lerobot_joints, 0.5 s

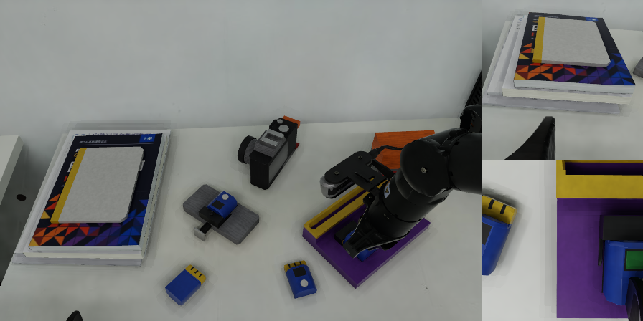R joints 25 104 -60 3 38 -15, 327 -138 49, 17 12 -98, 61 -80 0, 0. L joints -5 -3 2 -2 22 -5, 173 282 141, 94 -9 -33, -6 -99 11, 100. Camera 6 29 581, 67 3 -74, 0 -100 -4
{"right_j1.pos": 25.4, "right_j2.pos": 103.6, "right_j3.pos": -60.3, "right_j4.pos": 3.5, "right_j5.pos": 38.0, "right_j6.pos": -15.0, "right_grip.pos": 0, "left_j1.pos": -5.1, "left_j2.pos": -3.0, "left_j3.pos": 2.3, "left_j4.pos": -2.4, "left_j5.pos": 22.3, "left_j6.pos": -4.9, "left_grip.pos": 100}

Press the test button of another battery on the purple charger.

{"right_j1.pos": 25.9, "right_j2.pos": 101.5, "right_j3.pos": -62.9, "right_j4.pos": 3.2, "right_j5.pos": 43.6, "right_j6.pos": -13.5, "right_grip.pos": 0, "left_j1.pos": -5.1, "left_j2.pos": -3.0, "left_j3.pos": 2.3, "left_j4.pos": -2.4, "left_j5.pos": 22.3, "left_j6.pos": -4.9, "left_grip.pos": 100}
